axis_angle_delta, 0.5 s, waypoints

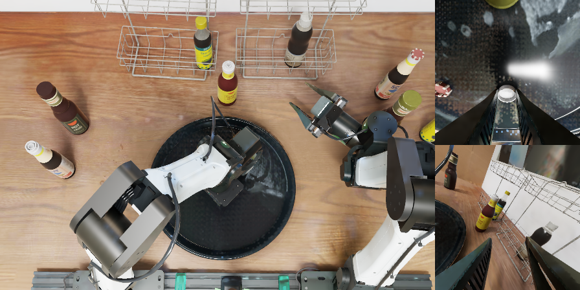R 411 -157 154, 68 73 -2, 63 -56 54, 53. L 222 34 19, -3 3 -100, -70 -72 0, 29. Camera 28 30 896, 34 1 -94, 0 -100 0

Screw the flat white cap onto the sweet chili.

right position: -13.2 8.4 3.8; rotation: -0.33 -0.75 0.57 55.8; gripper: 5.3
left position: 1.5 -0.6 8.6; rotation: -0.89 -0.40 -0.22 34.5; gripper: 2.6
